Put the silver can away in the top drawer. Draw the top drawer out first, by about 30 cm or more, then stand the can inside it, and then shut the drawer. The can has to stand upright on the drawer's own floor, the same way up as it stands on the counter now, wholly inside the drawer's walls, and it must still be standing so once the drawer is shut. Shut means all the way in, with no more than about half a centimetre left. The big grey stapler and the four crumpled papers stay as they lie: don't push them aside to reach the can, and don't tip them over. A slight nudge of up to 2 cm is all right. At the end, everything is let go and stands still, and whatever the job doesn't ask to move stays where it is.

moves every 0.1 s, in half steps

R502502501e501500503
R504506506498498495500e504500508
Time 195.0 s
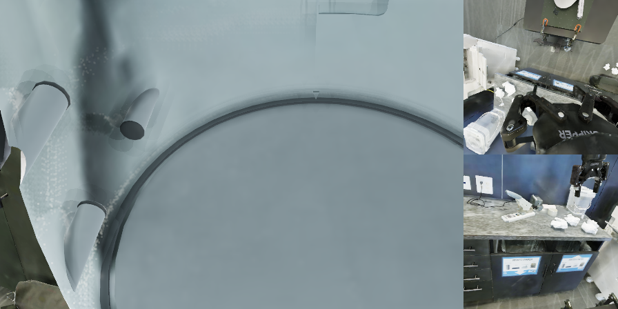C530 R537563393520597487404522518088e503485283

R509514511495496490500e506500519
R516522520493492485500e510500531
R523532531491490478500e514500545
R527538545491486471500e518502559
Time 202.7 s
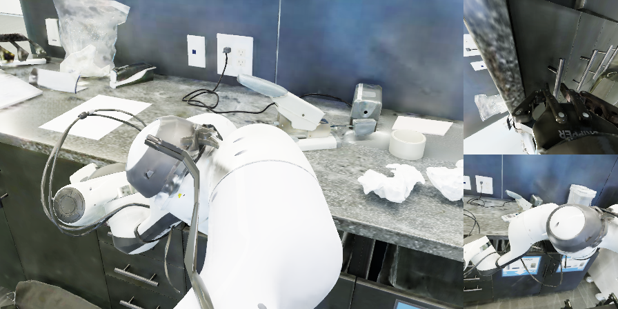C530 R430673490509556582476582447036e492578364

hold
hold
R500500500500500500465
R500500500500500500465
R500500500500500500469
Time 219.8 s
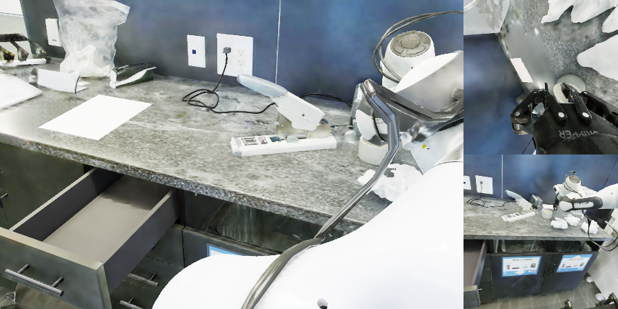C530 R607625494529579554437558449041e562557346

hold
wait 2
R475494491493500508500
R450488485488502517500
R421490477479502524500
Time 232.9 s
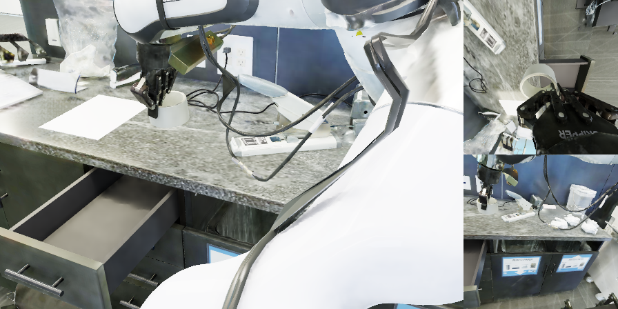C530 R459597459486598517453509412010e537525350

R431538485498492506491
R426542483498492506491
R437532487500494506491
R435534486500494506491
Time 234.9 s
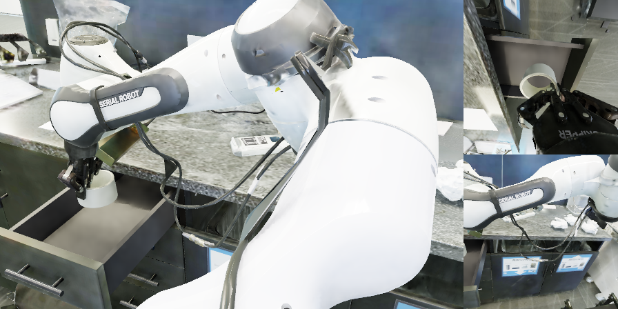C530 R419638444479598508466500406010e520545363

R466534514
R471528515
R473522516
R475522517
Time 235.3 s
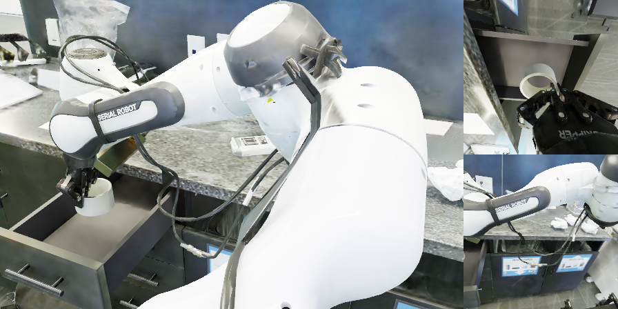C530 R417643445478597508466500406010e518549364

R476520515
R476520513
R476518513
R478518514
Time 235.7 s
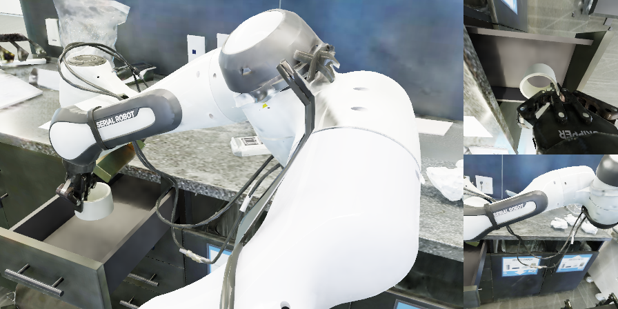C530 R416647445478597508466500406010e517551365

R478518514
R479512512
R482508511
R482502511
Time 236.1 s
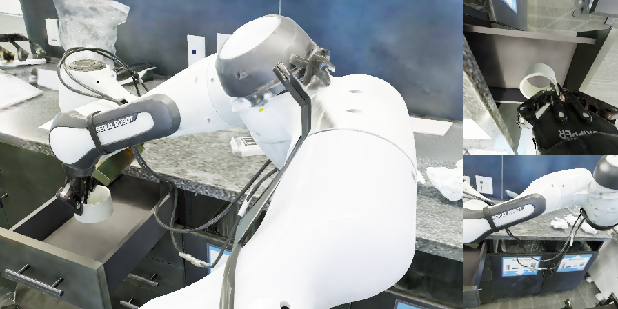C530 R415649445478597508466500406010e516552365

R483500511
R484500509
R484500509
R485500507
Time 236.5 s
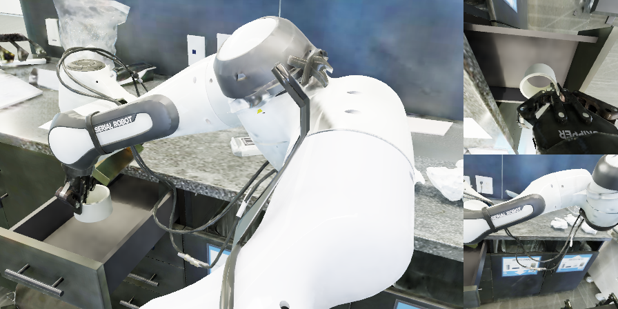C530 R414649446478597508466500406010e516553365

R488500504
R493500502
hold
hold
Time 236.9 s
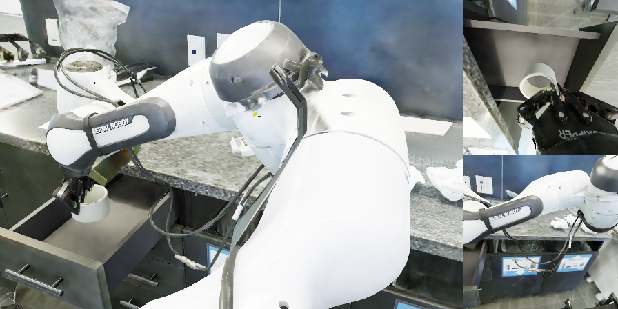C530 R413649447477597508466500406010e514554366

R501496498
R501496496
R503498497
R505498498
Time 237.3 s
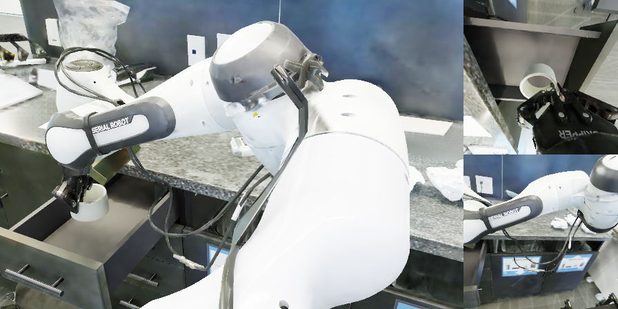C530 R413649447477597508467500406010e514554366

R506500496
R506500496
R504500495
R502500494
R502500494
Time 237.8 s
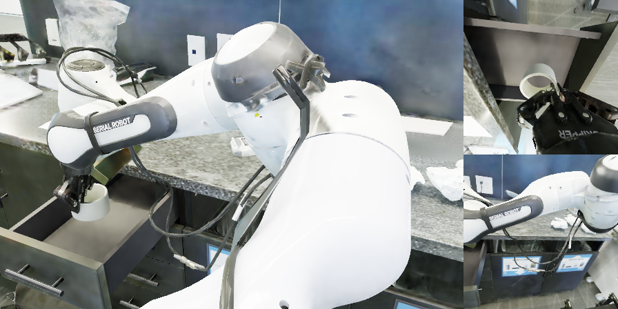C530 R413649447477597508467500406010e515554366

R502500494
R501500496
R501500496
R498528499
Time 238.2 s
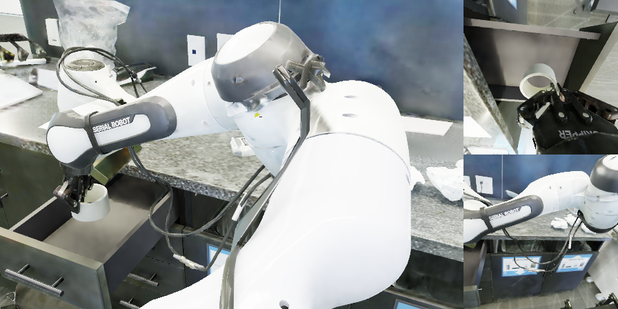C530 R413649447477597508467500406010e515555366

R497556501
R496584505
R494598513
R488596521
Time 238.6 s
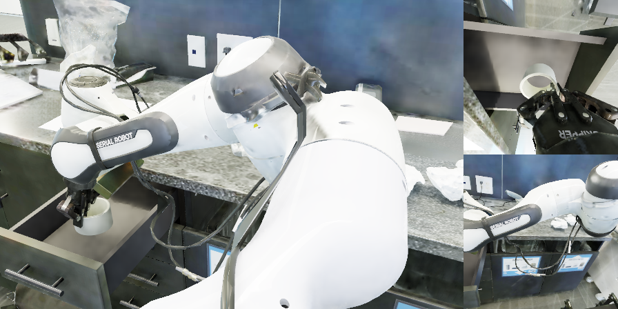C530 R414659444478597505467498406010e514559366

R485570526
R484556528506502502491
R485546531506502502491
R490542530506502500491
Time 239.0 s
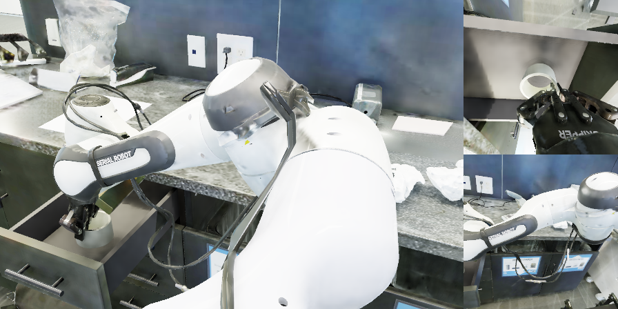C530 R413667445477597504467497406010e512565367

R490540530508502501491
R490538528508502501491
R490530524508502501491
R491526525506500500491
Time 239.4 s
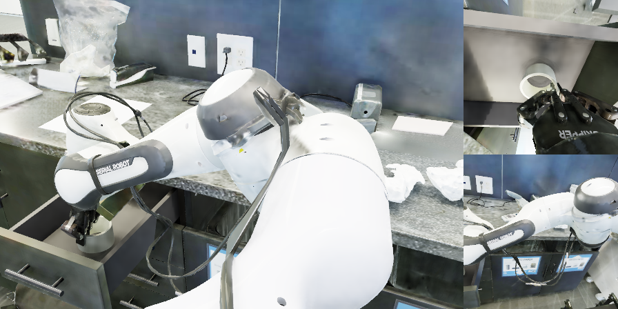C530 R413671445477597505467497406010e510568367

R492524523506500500491e468502500
R492526523506500500491e466502499
R491524520506502502491
R492516518
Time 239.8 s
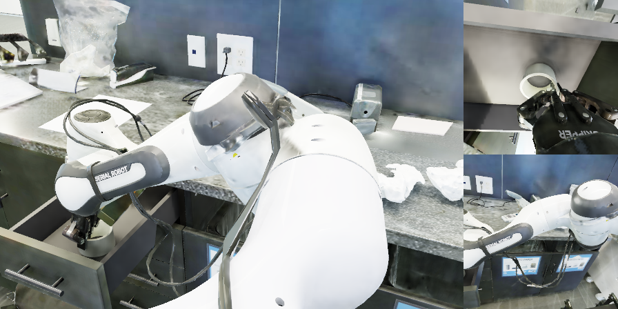C530 R413674446478597506467498405010e509569367

R493510519
R494508517504502501526
R494508517504502501526
R495508515504502501524
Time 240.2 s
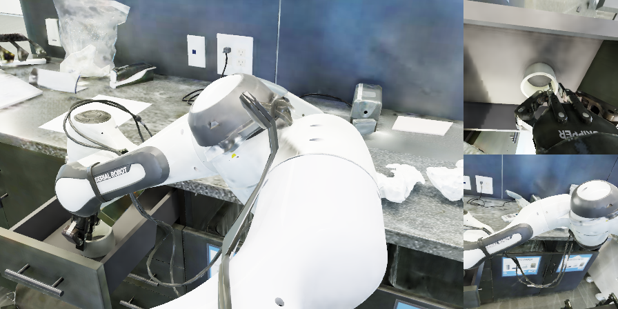C530 R413675447477597506467499406026e508569367

R493508514502502501514
R495508513502502501505
R496506511
R497502509
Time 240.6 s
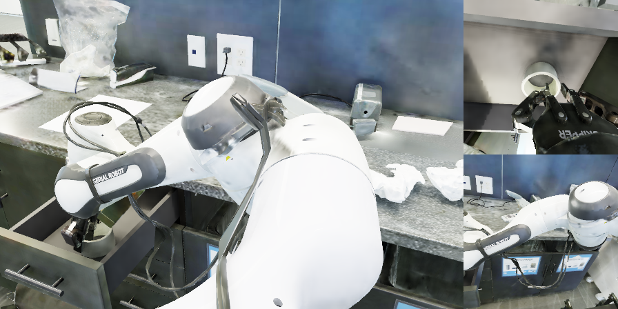C530 R412676448477597507467499406036e507569367

R501500504
R502498501
R504496499
R503496497
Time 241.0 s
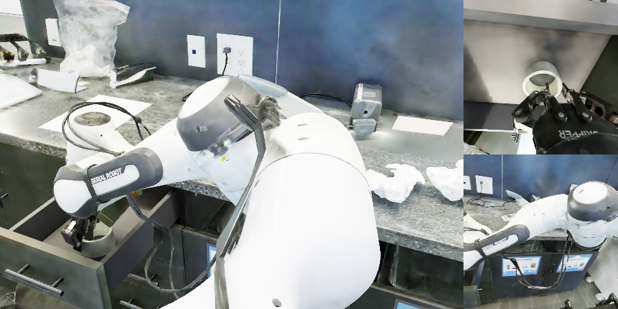C530 R411676449477597508466499406036e505569367

R503498497
R502500494
R502500494
R502500494
R500500494
R500500494
R500500494
R501500496
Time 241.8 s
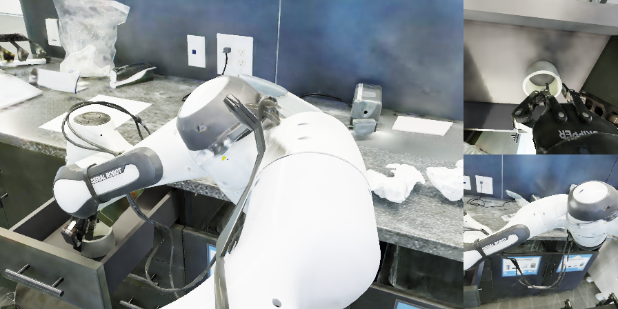C530 R412676449477597508467500406036e506569367

hold
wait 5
R502478494
R501458490
R500434481501494496500
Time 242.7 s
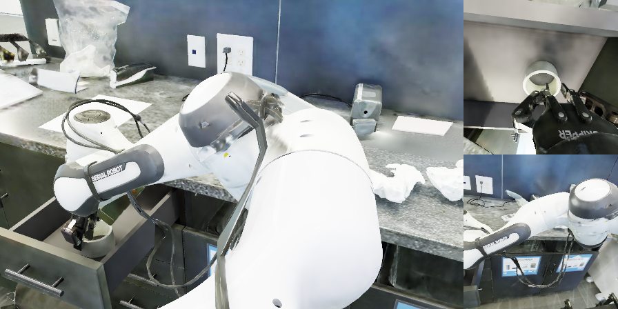C530 R412674448477597508467500406036e506568367

R499418472503490492500
R497414459507482486500
R499418449509476480500
R501426443514470473493
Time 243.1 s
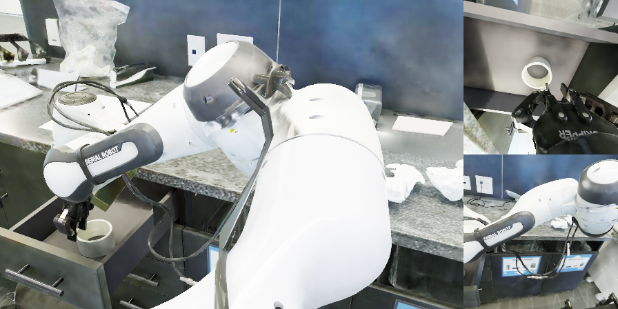C530 R411663443482598508476504403035e508557366

R505432443517464470493
R506434447520460467492
R505434449520456467500
R501436454522456467495
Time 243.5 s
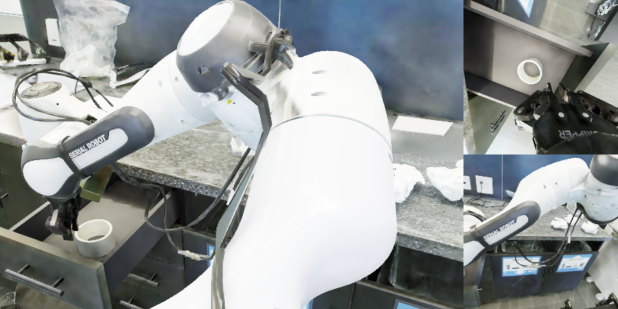C530 R413655434495599512496512401025e507546364

R500440458524454468500
R498448463524454468495
R499456466524454468500
R497464472524454468500
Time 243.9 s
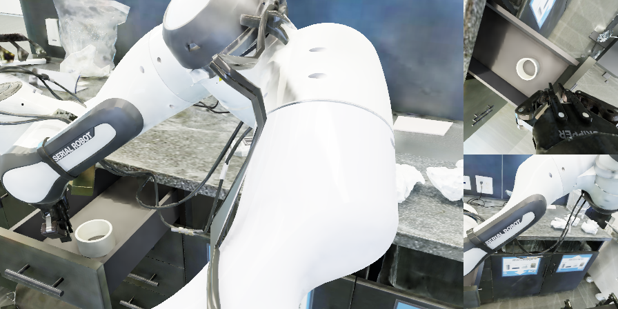C530 R414651426507598520519519404020e505537361

R496470475524454468500
R496474480526454469500
R494476481525454471500
R491476482525454471494
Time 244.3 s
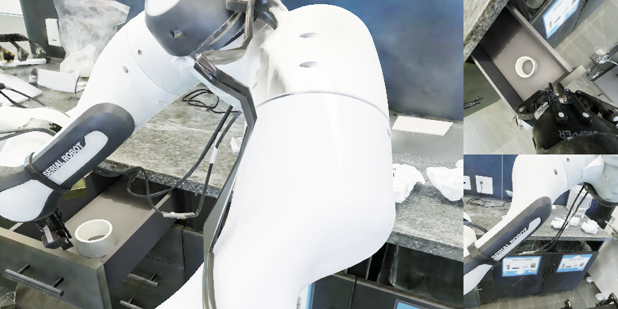C530 R416650421517594530542521412019e502532359

R489474482525452471494
R487472483525452471493
R485470482527452471500
R483468481527452471500
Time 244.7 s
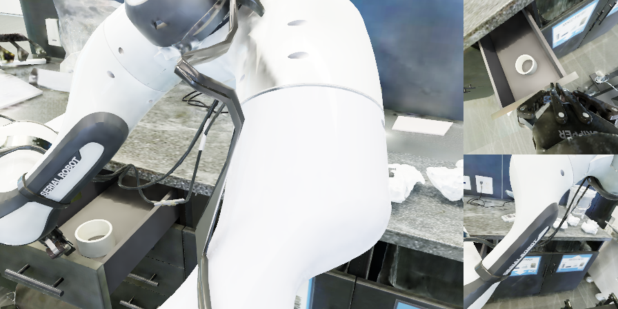C530 R419650416524588542563519425011e499527356

R479468480527452471500
R478468478524452472500
R474468478524450472500
R472468478524450472493
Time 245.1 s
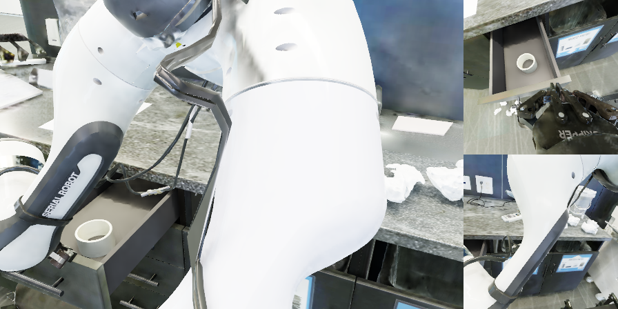C530 R421649411527580554580513441010e495523353

R470468477524450472493
R468472476524450474494
R466476476523452476500
R464498481522456480500
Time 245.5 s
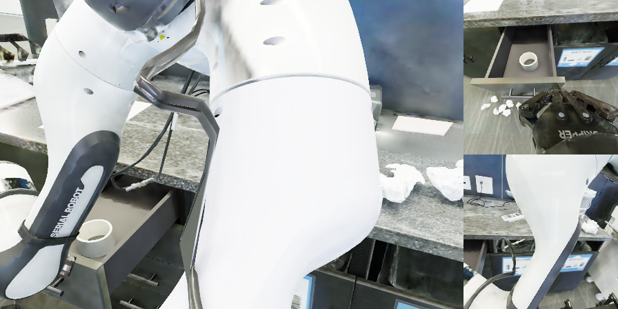C530 R423649406526571565591503460003e492520351

R461520484519462483500
R456544493516470491498
R451556500511478498498
R444562504508486503498
